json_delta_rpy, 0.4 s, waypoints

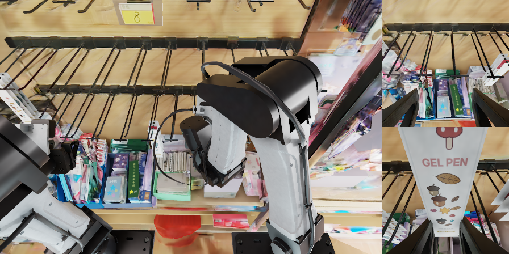R 350 -24 513, 92 0 -40, 0 -100 0, 32. L 240 348 557, 89 2 -46, 2 -100 0, 63. Camera -82 -1 1051, 61 2 -79, 2 -100 -1

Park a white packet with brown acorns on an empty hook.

{"right": {"position": {"x": 8.2, "y": -0.5, "z": -2.1}, "rotation": {"roll": -0.6, "pitch": -1.6, "yaw": 0.0}, "grip": 0.00}, "left": {"position": {"x": 0.6, "y": -0.2, "z": 0.0}, "rotation": {"roll": 0.1, "pitch": 0.1, "yaw": -0.1}, "grip": 0.63}}
